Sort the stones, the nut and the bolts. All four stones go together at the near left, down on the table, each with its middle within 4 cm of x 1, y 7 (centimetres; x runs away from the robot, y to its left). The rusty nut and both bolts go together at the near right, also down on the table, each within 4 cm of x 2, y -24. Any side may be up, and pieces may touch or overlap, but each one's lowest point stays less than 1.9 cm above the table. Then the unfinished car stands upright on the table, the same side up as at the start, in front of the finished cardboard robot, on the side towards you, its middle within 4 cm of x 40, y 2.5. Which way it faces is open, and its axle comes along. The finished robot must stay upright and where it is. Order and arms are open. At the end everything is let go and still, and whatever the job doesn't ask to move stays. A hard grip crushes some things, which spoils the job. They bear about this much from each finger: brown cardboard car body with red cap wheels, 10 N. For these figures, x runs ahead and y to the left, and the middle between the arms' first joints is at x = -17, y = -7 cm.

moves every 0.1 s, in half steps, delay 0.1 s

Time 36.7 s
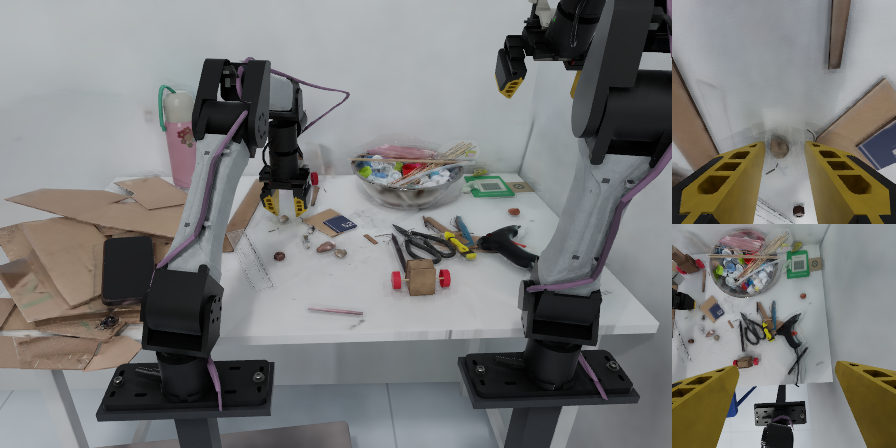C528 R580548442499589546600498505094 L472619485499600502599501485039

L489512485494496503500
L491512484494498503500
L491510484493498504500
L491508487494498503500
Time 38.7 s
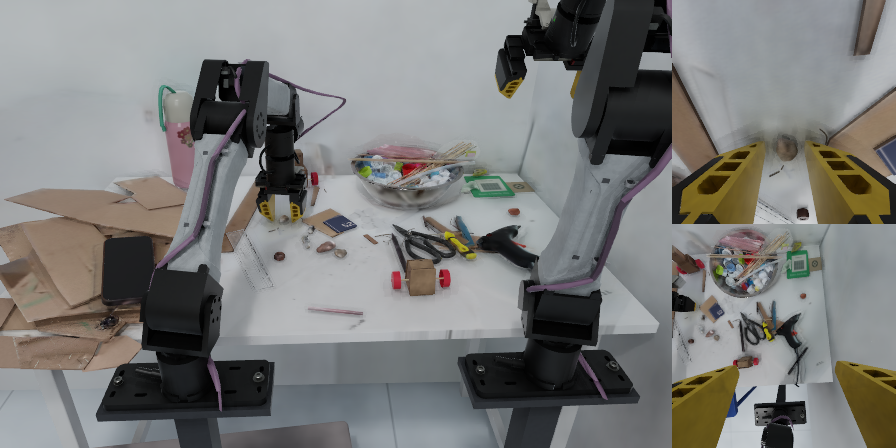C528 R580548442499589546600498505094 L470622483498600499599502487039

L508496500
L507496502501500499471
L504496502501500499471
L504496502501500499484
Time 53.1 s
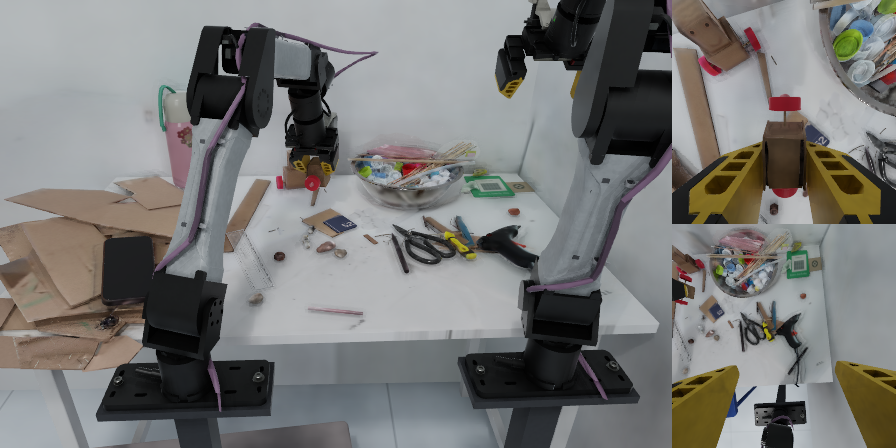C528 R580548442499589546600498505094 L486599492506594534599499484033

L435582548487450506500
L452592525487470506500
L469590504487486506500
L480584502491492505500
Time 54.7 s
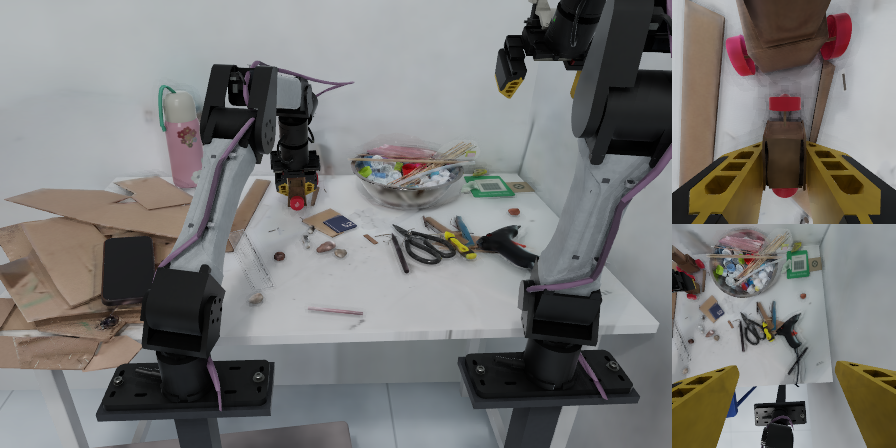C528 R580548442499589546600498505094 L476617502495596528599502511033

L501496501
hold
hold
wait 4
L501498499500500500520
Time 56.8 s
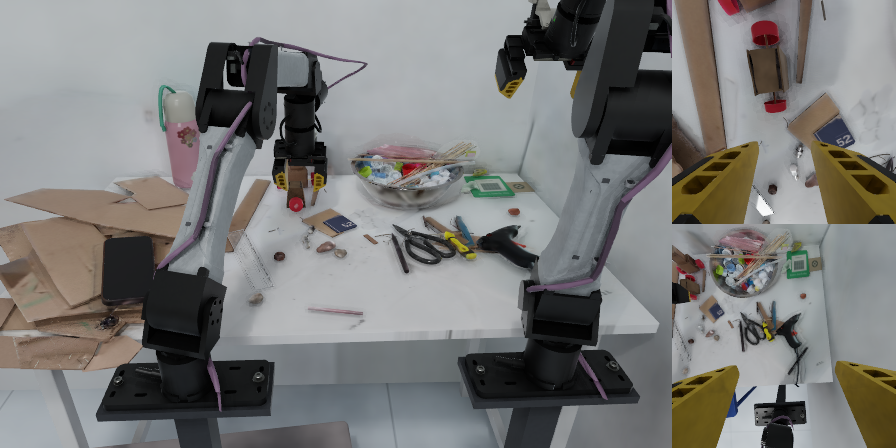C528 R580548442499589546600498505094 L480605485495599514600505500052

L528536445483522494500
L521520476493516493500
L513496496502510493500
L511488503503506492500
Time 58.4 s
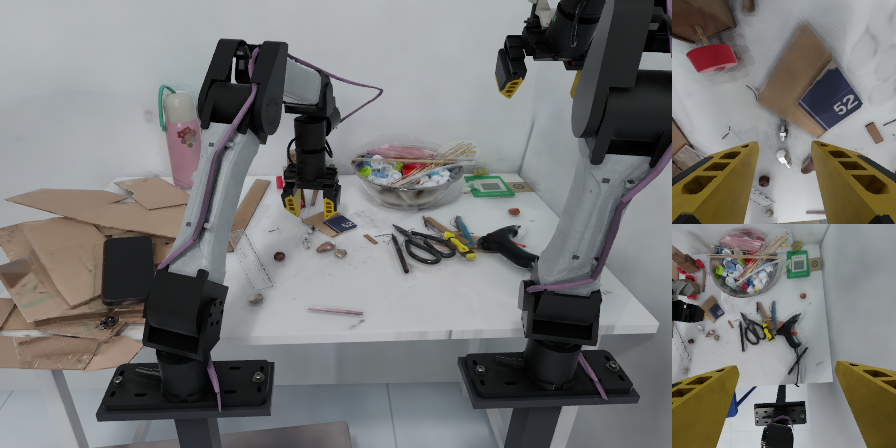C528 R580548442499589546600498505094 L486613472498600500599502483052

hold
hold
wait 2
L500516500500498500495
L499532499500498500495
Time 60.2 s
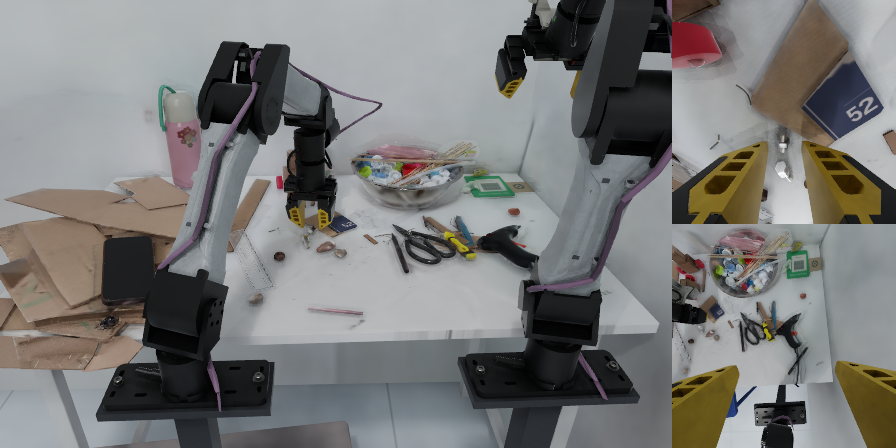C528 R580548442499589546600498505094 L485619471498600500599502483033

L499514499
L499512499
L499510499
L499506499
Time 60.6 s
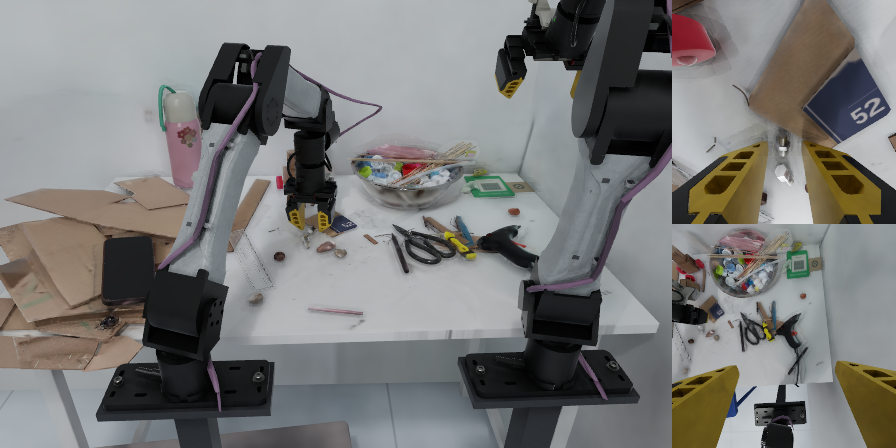C528 R580548442499589546600498505094 L485620471498600500599502483033

hold
hold
hold
L500498500500500500467
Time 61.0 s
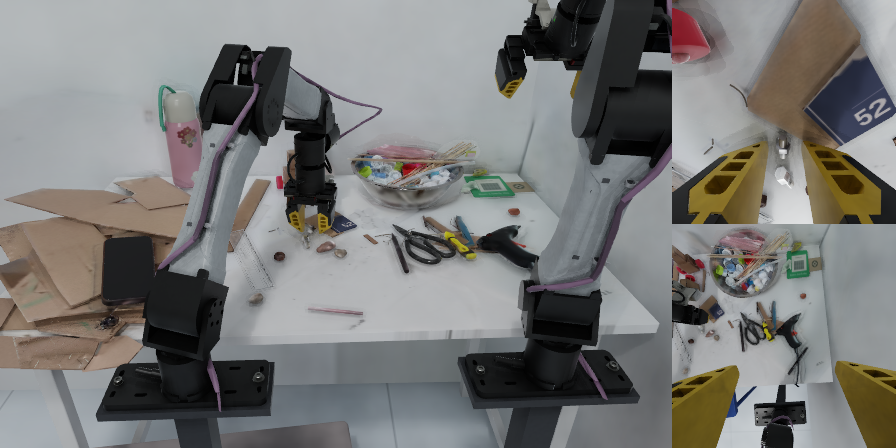C528 R580548442499589546600498505094 L485621471498600499599502483033

L500498500500500500467
L500498500500500500486
L500498500501500499488
L501498501501500499488
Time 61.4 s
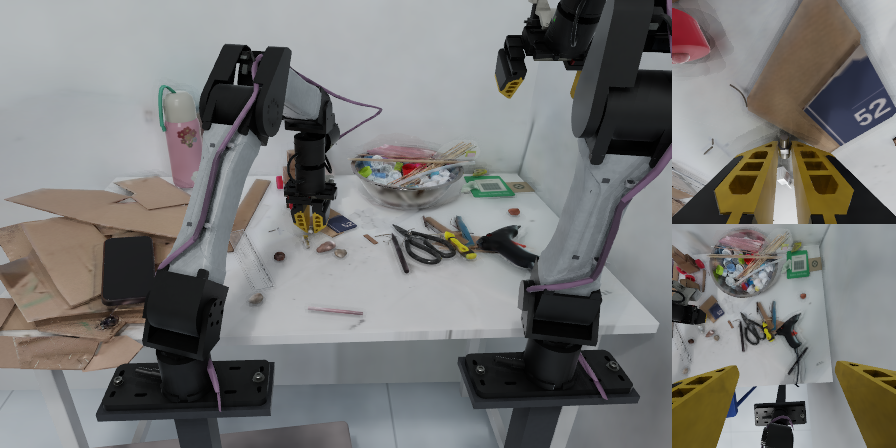C528 R580548442499589546600498505094 L485621471498600499599502483012

L500498500500500500488
L500474500
L500448500
L531422475501492499490
L558406448503486500490
L594410407501474499490
L620414383503466497490
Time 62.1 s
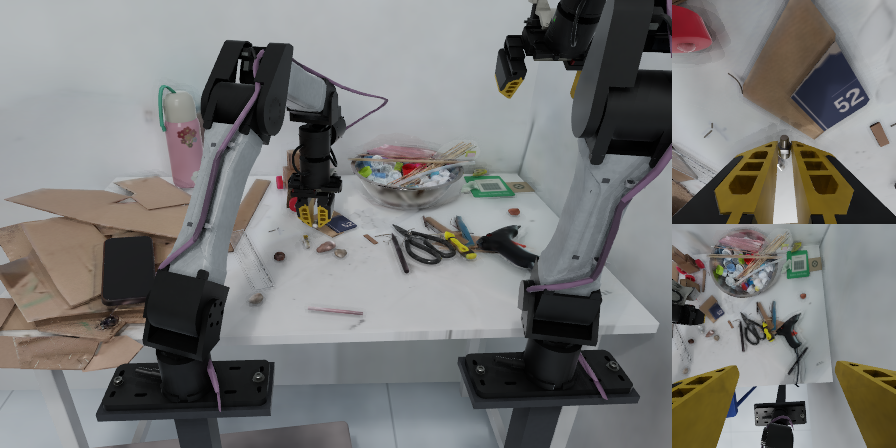C528 R580548442499589546600498505094 L490615467497600498599502486012

L628436370501458499490
L624456371501450499490
L618474374501444499490
L615480377501442499490
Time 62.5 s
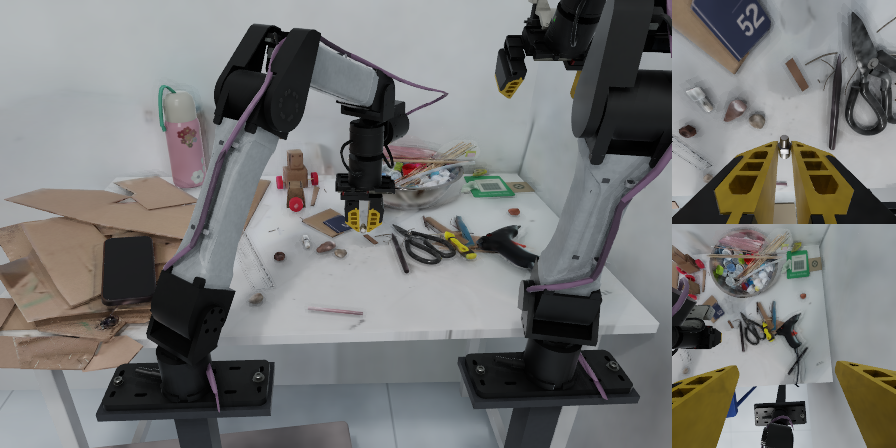C528 R580548442499589546600498505094 L510608450497600498600503495012

L617486382504440496490
L622490387506440495490
L614506394505442493490
L607522403503446494490
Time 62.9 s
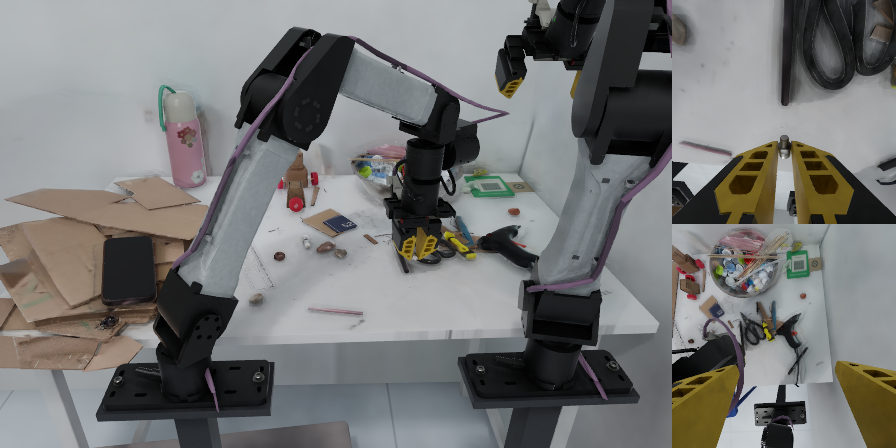C528 R580548442499589546600498505094 L534609425496600497598505518013

L582536433502454496490
L563546456502464496490
L535540485502474496490
L521532500502482496490
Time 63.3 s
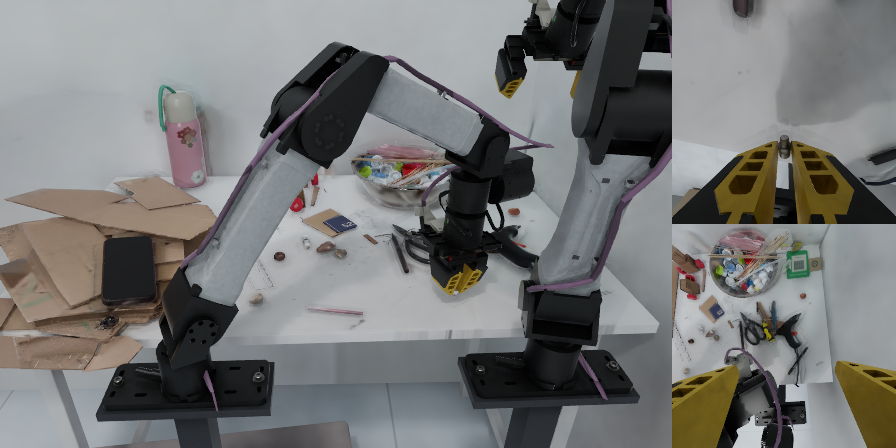C528 R580548442499589546600498505094 L546615412496600497594505532013

L511526503503488497490
L503526500500492500490
L497520500
L497512500
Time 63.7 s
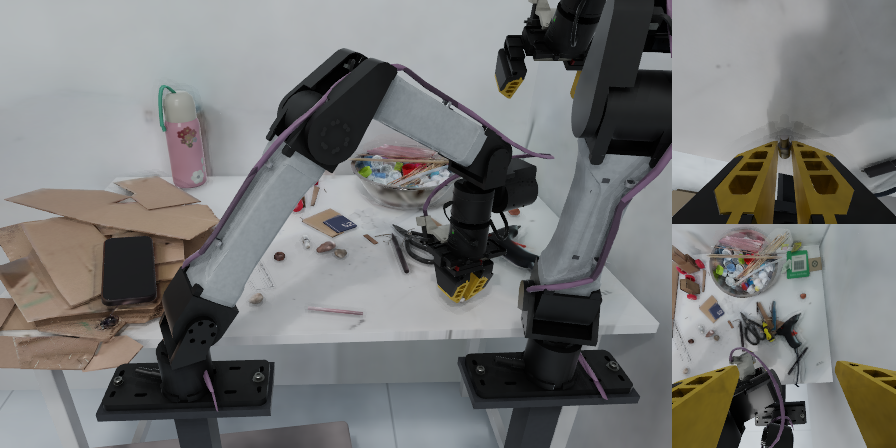C528 R580548442499589546600498505094 L549619413499600498592502539013

L496506498
L494504497
L494506497
L494504497
L494504497
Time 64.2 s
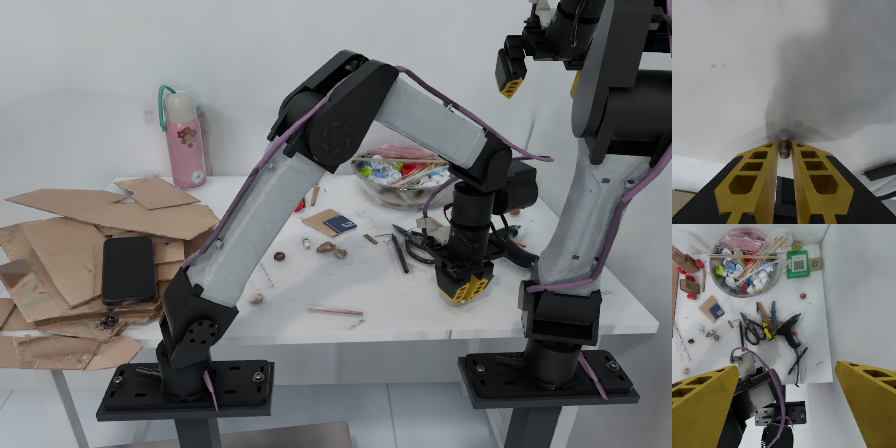C528 R580548442499589546600498505094 L549620413499600499592502540013

L494504497
L494504497
L496502498
hold
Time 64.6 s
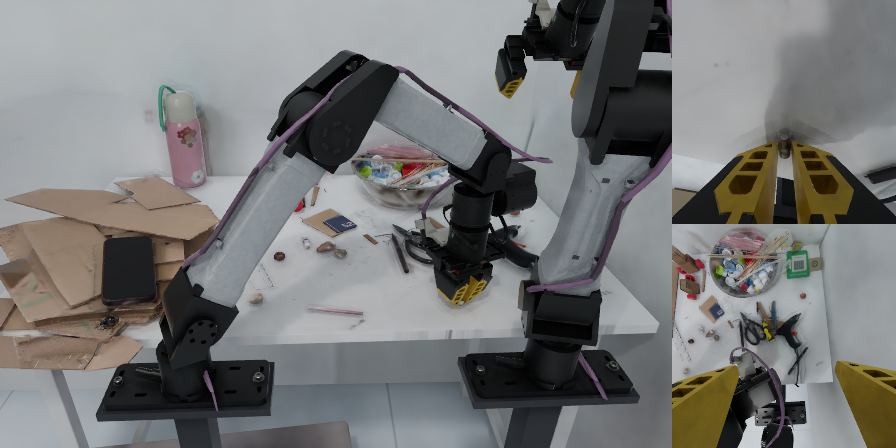C528 R580548442499589546600498505094 L549621413498600498591502541013

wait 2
L500500500500500500521
L500498500500500500521
L499476501500500500517
L500456500
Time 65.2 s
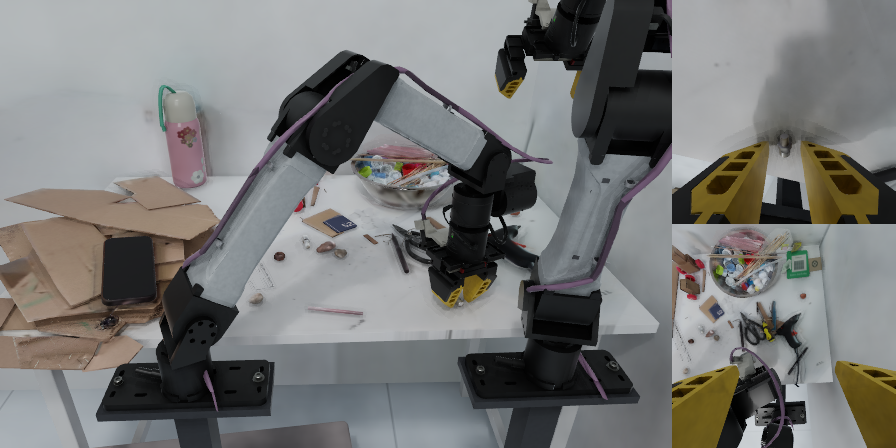C528 R580548442499589546600498505094 L549621413498600498591503541031

L469430525
L442406552
L405406583
L379412602505500493500
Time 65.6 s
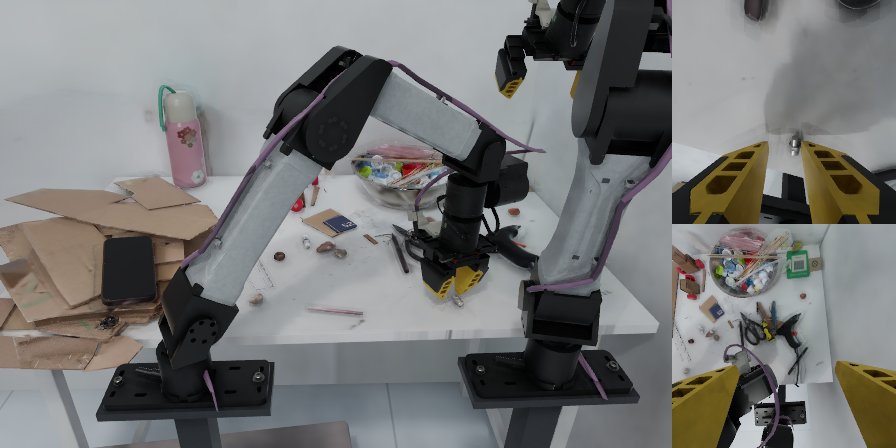C528 R580548442499589546600498505094 L544616416495600496591506542032

L366438603504502496500
L367460597503506497500
L372480594503510497500
L375488595504512496500
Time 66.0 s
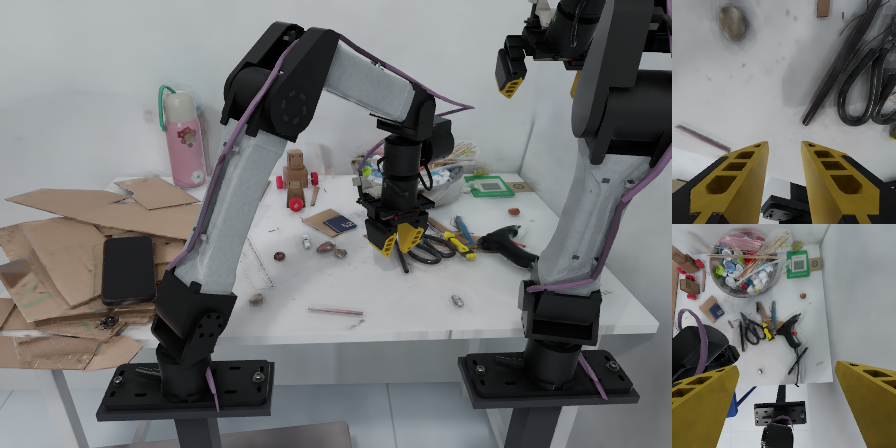C528 R580548442499589546600498505094 L525609432496600496588505548032

L398494584509512495500
L423498576510512493500
L458502552512514492500
L481508536512512495500
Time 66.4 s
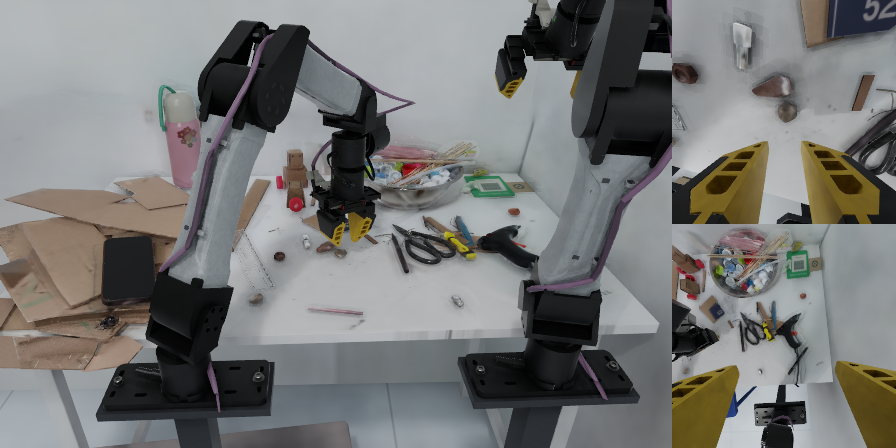C528 R580548442499589546600498505094 L504612446496600493587507549032

L496506520509510495500
L502498517507508496500
L505494514507506496500
L504494513507506496500
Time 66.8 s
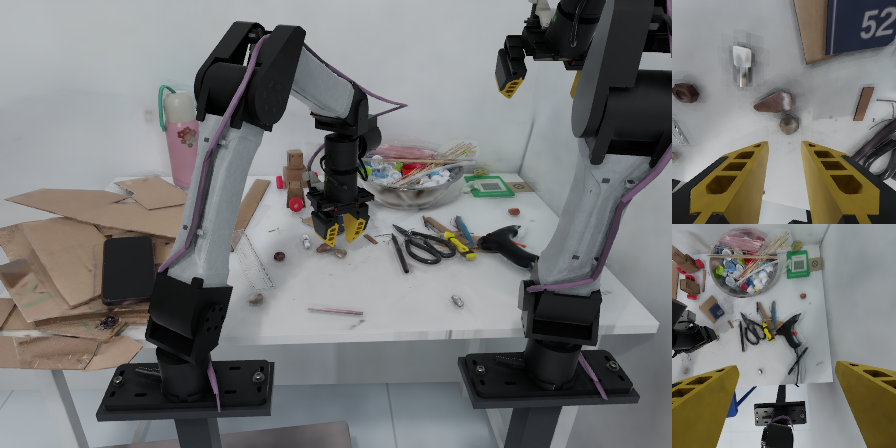C528 R580548442499589546600498505094 L502614448497600495589505546032

L504494513506504497500
L504494510506504497500
L502492509506502497500
L502492509
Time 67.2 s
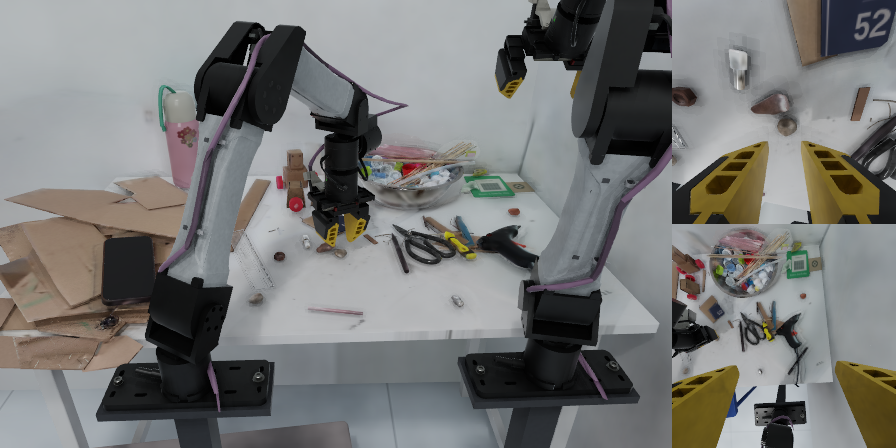C528 R580548442499589546600498505094 L502614449498600496589504545032

L500494506
L500494503
L499494501
L499494501
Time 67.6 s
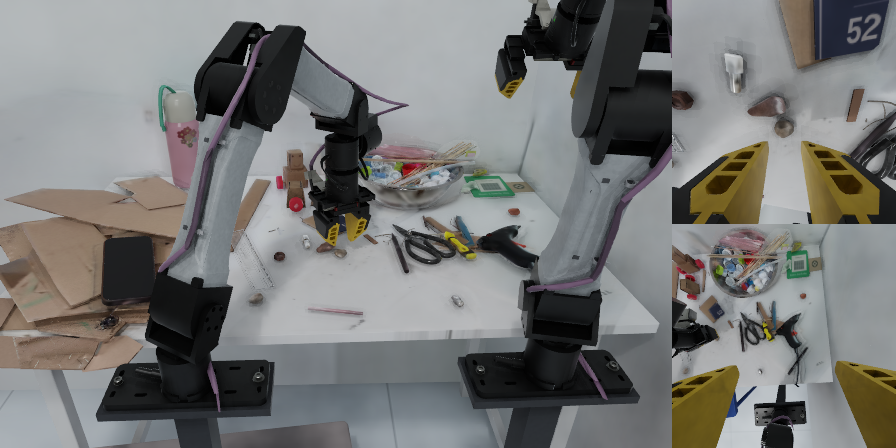C528 R580548442499589546600498505094 L502614449498600498590502544032

L499492501
L499492501
L499492501
L499494501
L500494500
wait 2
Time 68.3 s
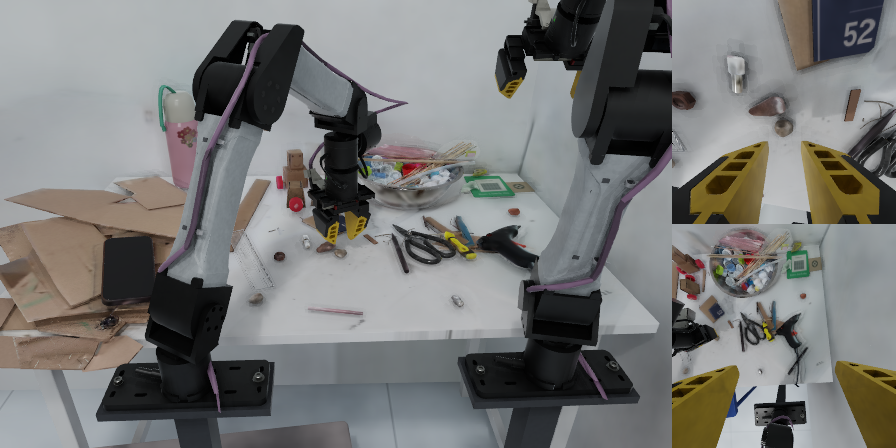C528 R580548442499589546600498505094 L502613450499600498590502544032

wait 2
L499516499499500501509
L499530499499500501509
L499540499499500501505
L500544503
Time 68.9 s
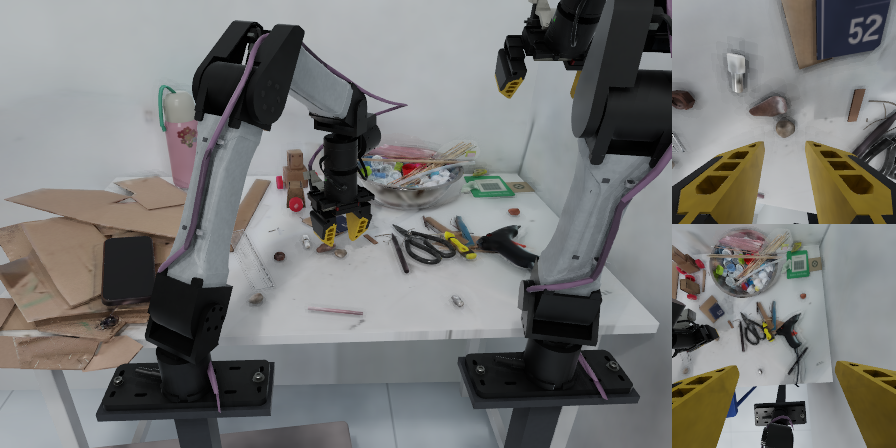C528 R580548442499589546600498505094 L502615449499600498590502544041

L501542507
L501540507
L501536504
L499534501
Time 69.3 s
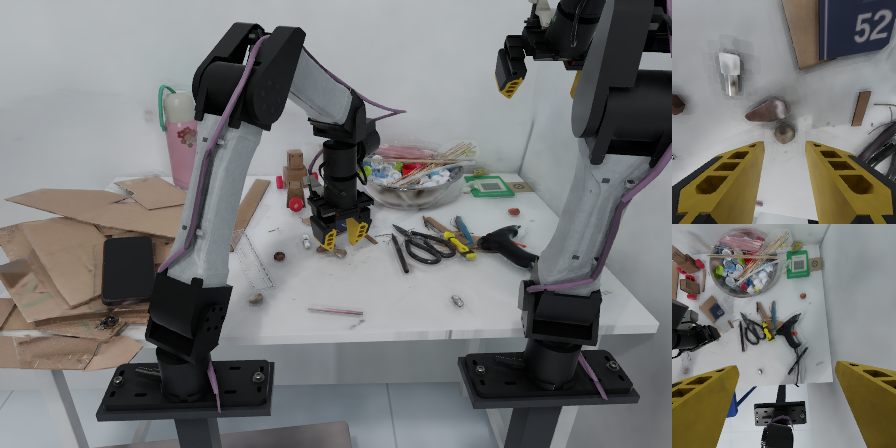C528 R580548442499589546600498505094 L502617449500600500590501544041

L497532500
L499532499
L497532497
L497532497496500504500
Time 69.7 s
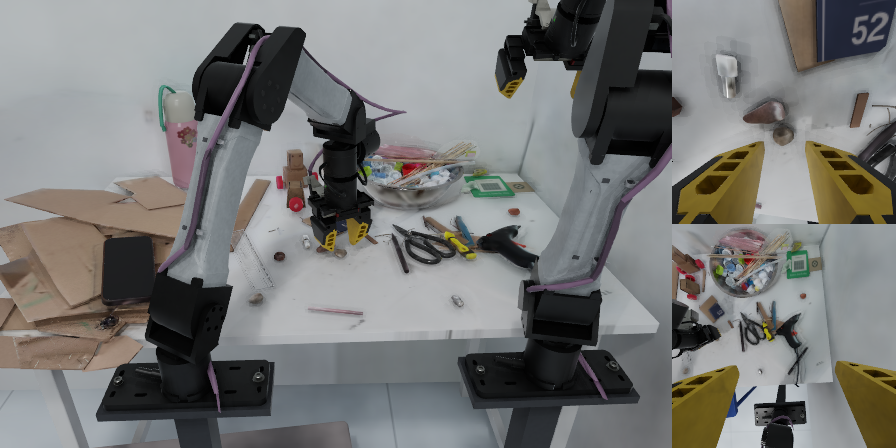C528 R580548442499589546600498505094 L502617450500600500590500544041

L497528497
L499516499
L501504501
hold
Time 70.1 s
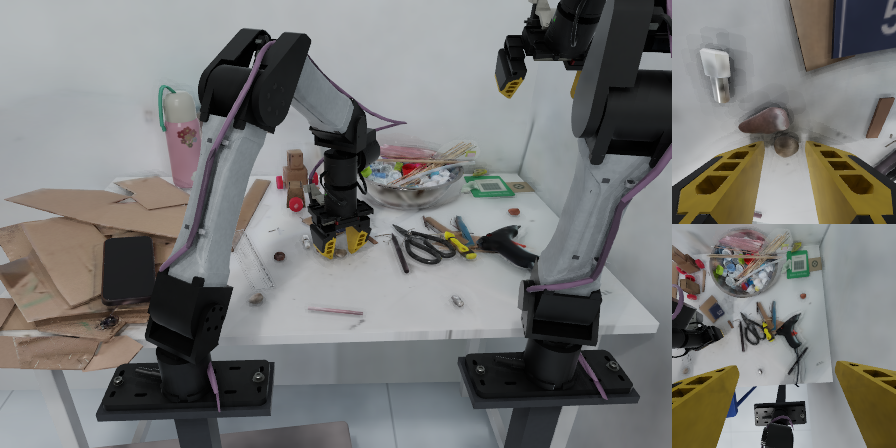C528 R580548442499589546600498505094 L502621449498600498590503544041

hold
hold
L501498501500500500473
L501498501500500500473
L501498501500500500484
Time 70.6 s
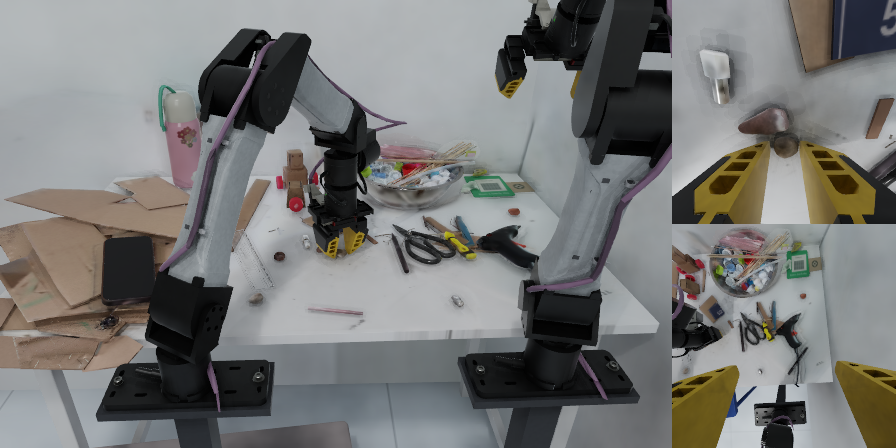C528 R580548442499589546600498505094 L502621449498600498590503544026

L501498501500500500492
L501498501500500500492
L501498501500500500492
L501472501
L500448500
L475420466500504500490
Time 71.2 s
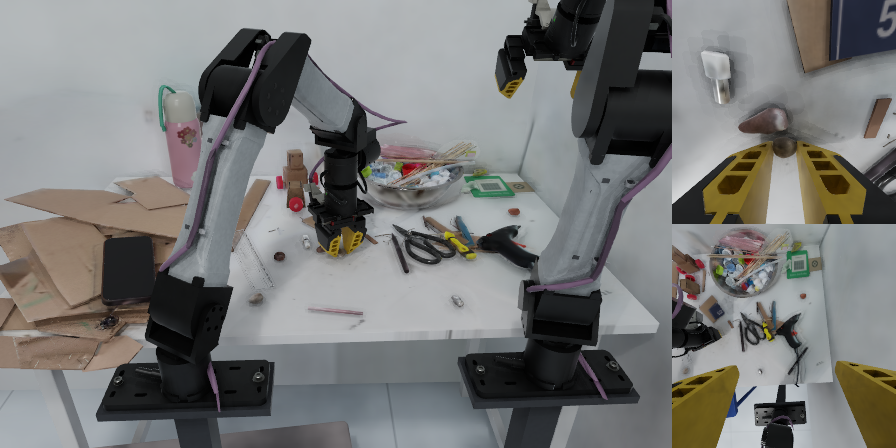C528 R580548442499589546600498505094 L502620450498600498590503544022

L447400429
L414408384500510500490
L395426363500512500490
L385468353499514501490
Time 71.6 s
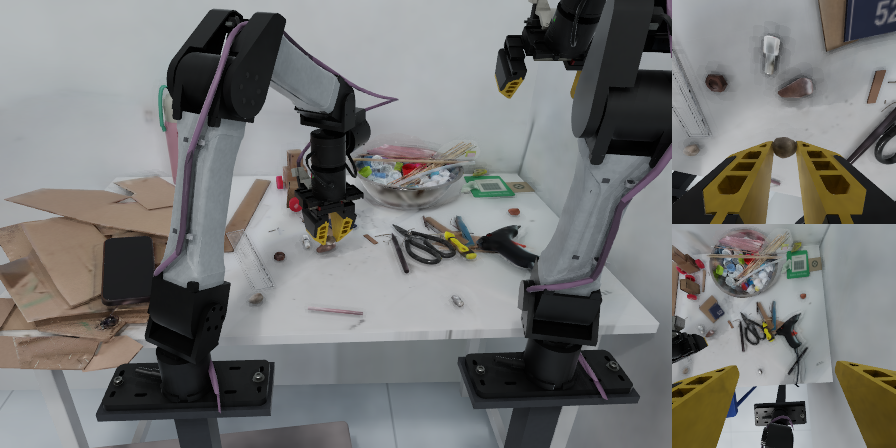C528 R580548442499589546600498505094 L494608440498600499591502542022

L387496354499516501490
L399522368500518500490
L411536384503518497490
L443550428506514497490
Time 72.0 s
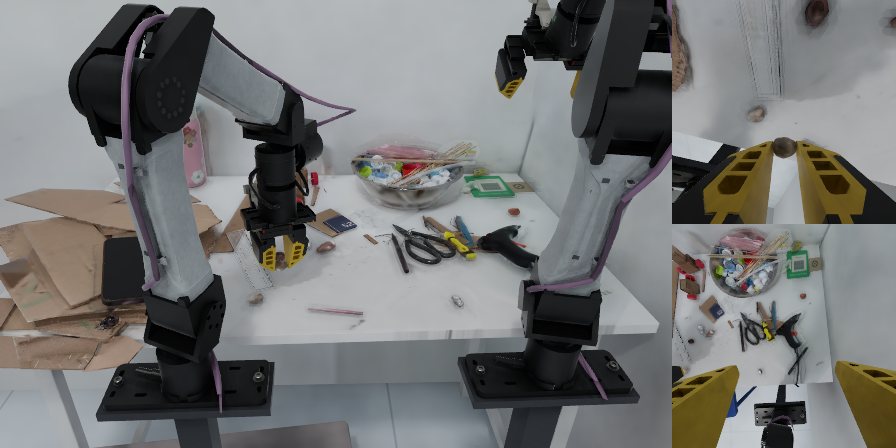C528 R580548442499589546600498505094 L475608415497600496593505537022

L468560462506512497490
L492554494507508496490
L500546508509506495490
L502534511509504495490
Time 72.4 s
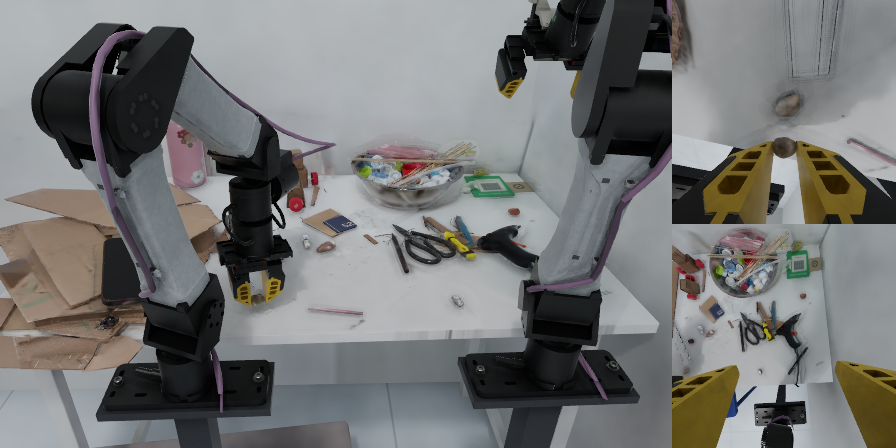C528 R580548442499589546600498505094 L469615406496600495594505533022

L502526509507502496490
L503516506506502497490
L503510503
L500506500
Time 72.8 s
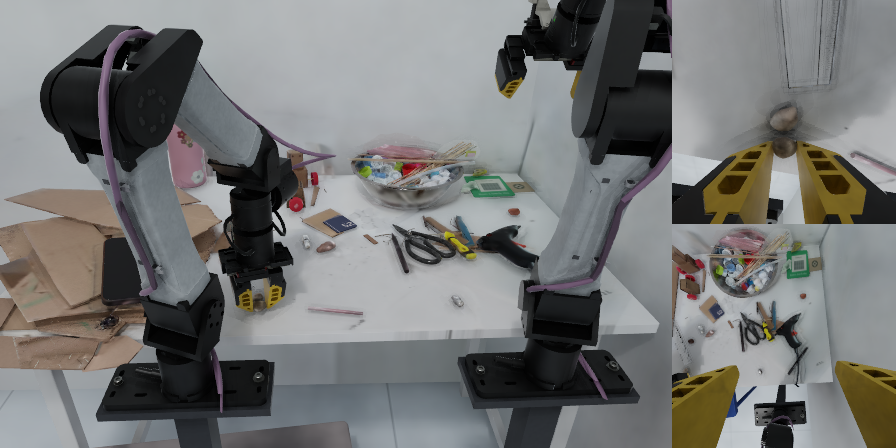C528 R580548442499589546600498505094 L469620408497600497594503533022

L499506496
L499504496
L499504493
L499504496
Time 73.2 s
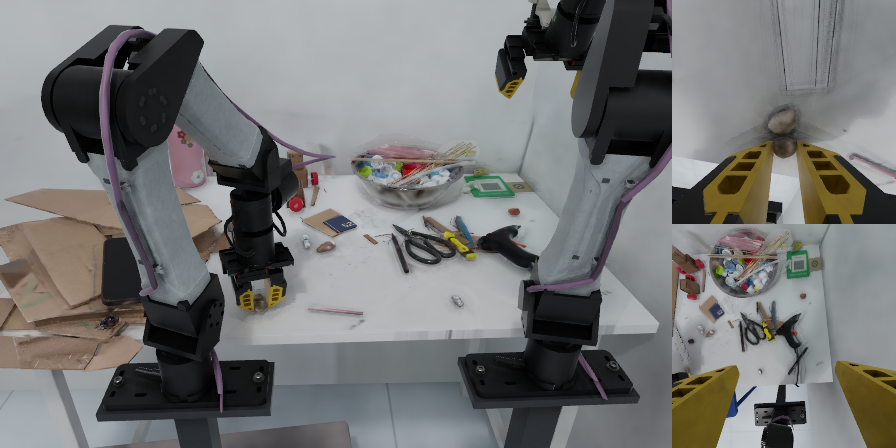C528 R580548442499589546600498505094 L469620408498600498595503532022

hold
hold
hold
hold
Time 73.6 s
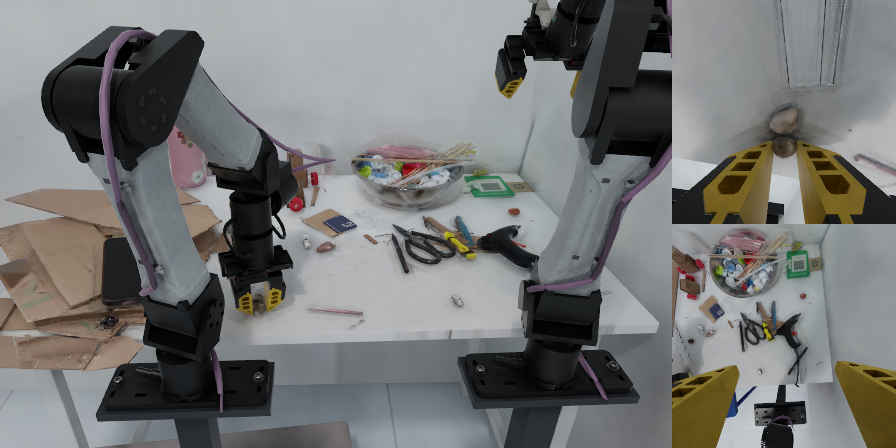C528 R580548442499589546600498505094 L469621408497600497595503532022

hold
L501498499501500499514
L500498497500500500512
L500474500500500500509
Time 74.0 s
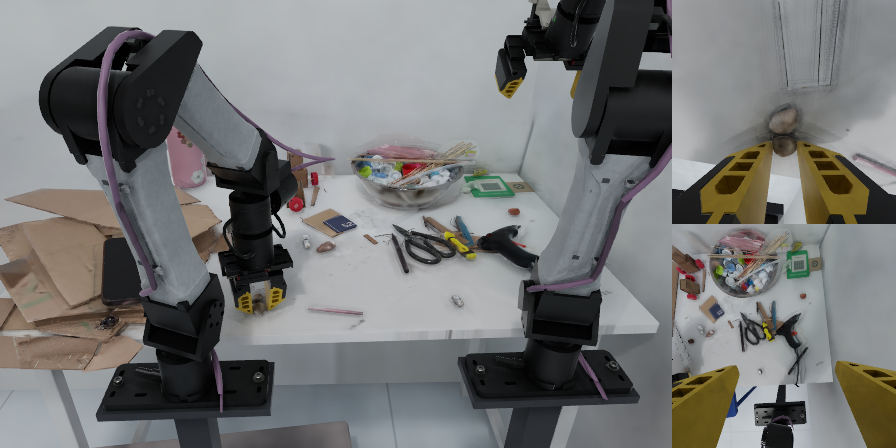C528 R580548442499589546600498505094 L469620408498600499595503532029

L501448501
L516424547
L531410596499504499500
L543430637497508500500
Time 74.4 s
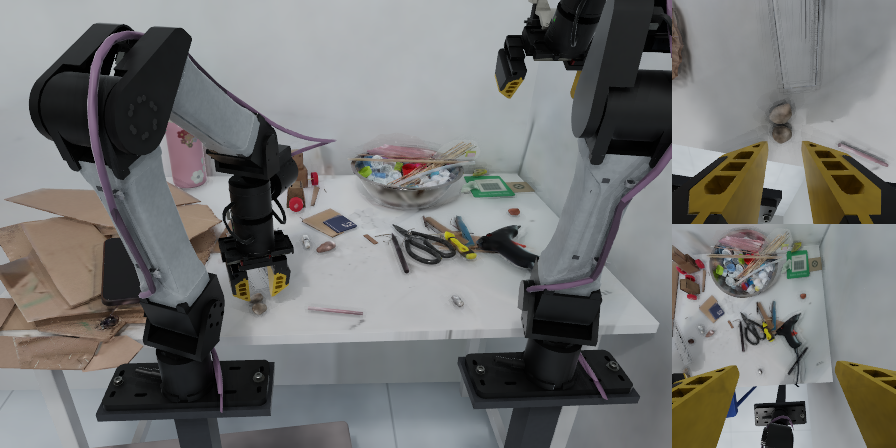C528 R580548442499589546600498505094 L471613412498600500595501532033

L545458651493510501500
L545490651491512502500
L548504654491512502500
L542520638493510501500
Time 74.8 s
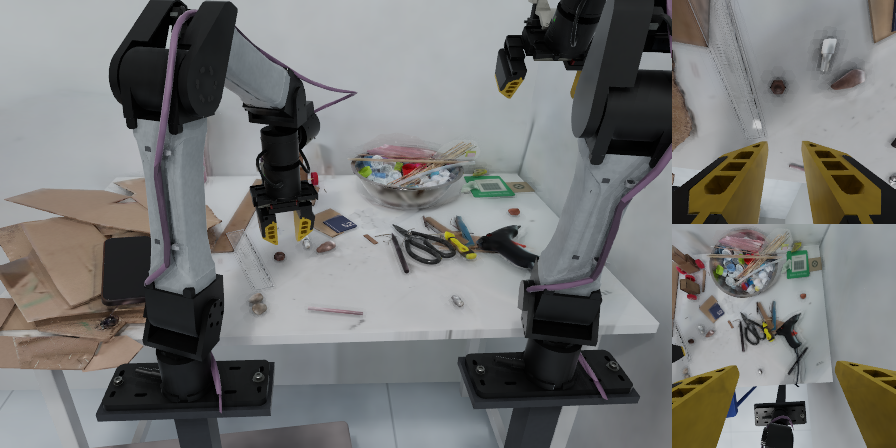C528 R580548442499589546600498505094 L479606439499600502596501527033

L535530619494510503500
L521538570493508501500
L510540537493506501500
L502528511493504501500
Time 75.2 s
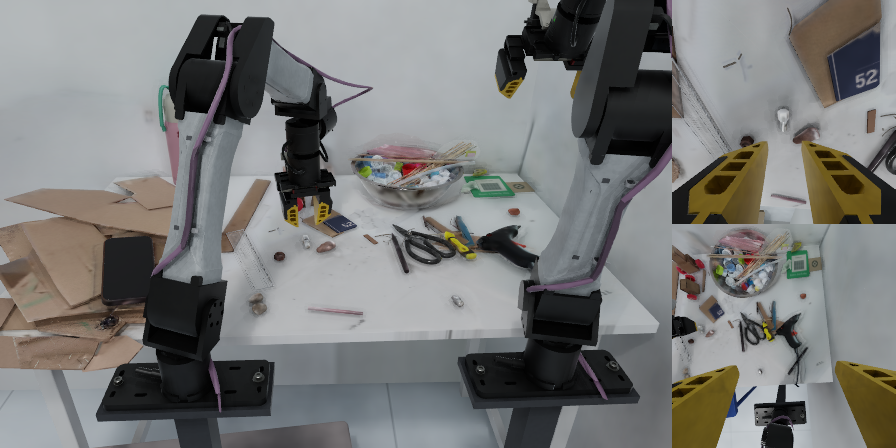C528 R580548442499589546600498505094 L485611458499600501597501523033

L501516510
L502508511
L501506510
L501508507
